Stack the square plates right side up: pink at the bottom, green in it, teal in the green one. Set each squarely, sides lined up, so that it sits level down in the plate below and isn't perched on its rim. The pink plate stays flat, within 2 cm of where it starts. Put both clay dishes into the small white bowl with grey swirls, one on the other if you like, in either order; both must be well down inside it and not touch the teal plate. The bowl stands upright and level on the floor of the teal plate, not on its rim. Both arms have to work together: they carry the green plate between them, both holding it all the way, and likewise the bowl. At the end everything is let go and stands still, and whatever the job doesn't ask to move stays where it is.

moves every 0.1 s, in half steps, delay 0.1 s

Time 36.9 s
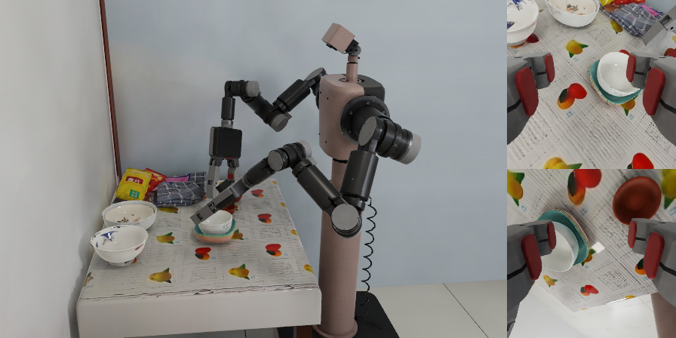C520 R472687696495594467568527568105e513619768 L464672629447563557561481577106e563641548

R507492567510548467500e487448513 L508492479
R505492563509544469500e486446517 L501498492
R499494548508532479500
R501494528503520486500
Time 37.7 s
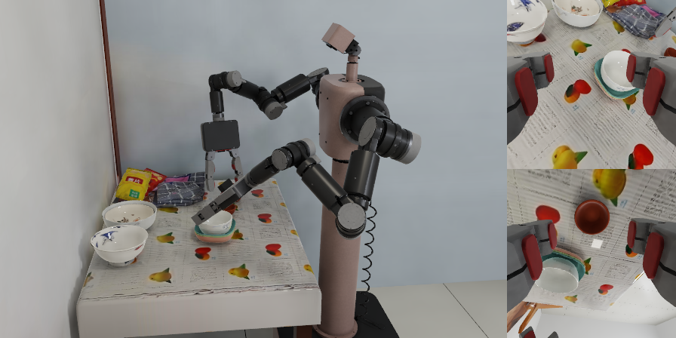C520 R474685711510596474593500536106e511607770 L465671625447563557561481577106e566639545

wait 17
R501516494496500498500
R503534490492500497500
R507560487486500495500
R508578481481500492500
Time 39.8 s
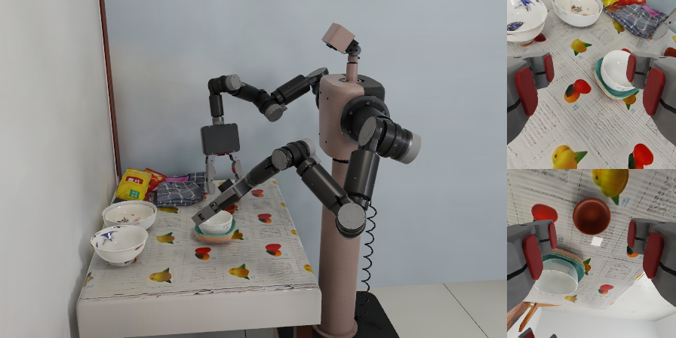C520 R475691710511595470593500536106e511611771 L465671625447563557561481577106e566639545

R507574489487500493500
R507562495494500497500
R502544496498500500495
R502536500500500498494
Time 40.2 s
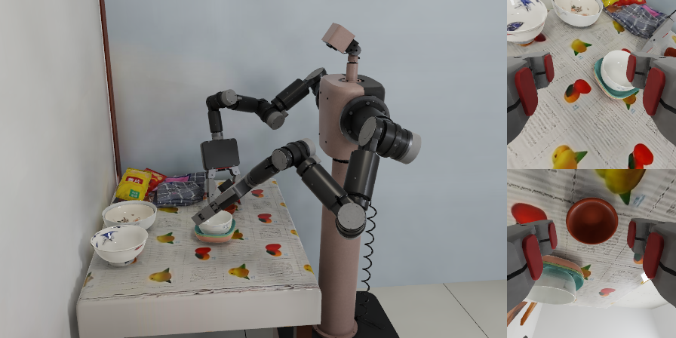C520 R476704707515592462593500536100e512621774 L465671625447563557561481577106e566639545

R500518500500500500494
R502506500500500500490
R500500500500500500491
R500500500500500500493
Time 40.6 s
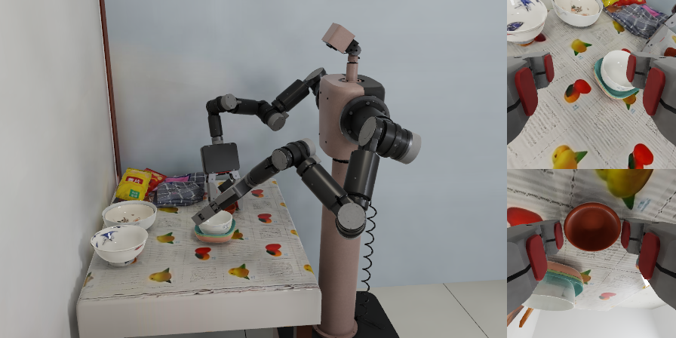C520 R476708707515591462593500536084e513623774 L465671625447563557561481577106e566639545

R500500500500500500493
R500500500500500500492
R500500500500500500508
hold
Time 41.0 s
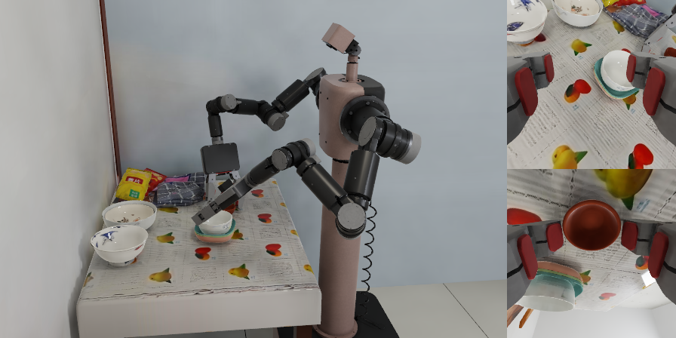C520 R476708707515591462593500536069e513623774 L465671625447563557561481577106e566639545

hold
R500498500
R500484500500500500505
R500470500
